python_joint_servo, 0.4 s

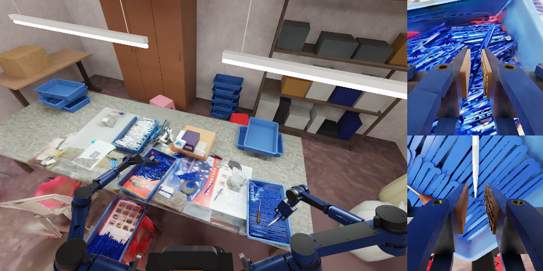R joints -23 -8 -117 -73 -60 -96, 317 -541 127, -7 12 -99, -87 -49 0, 17. L joints 16 59 -42 -130 31 38, 762 307 103, 50 -42 -75, -64 -76 0, 11. Camera -105 -18 1298, 71 -3 -71, -1 -100 3
right.servo_j([-0.408, -0.141, -2.047, -1.267, -1.039, -1.678])
right.gripper.move(0.017)
left.servo_j([0.278, 1.025, -0.724, -2.265, 0.546, 0.666])
left.gripper.move(0.011)

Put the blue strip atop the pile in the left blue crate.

left.servo_j([0.310, 1.064, -0.682, -2.291, 0.516, 0.702])
left.gripper.move(0.009)
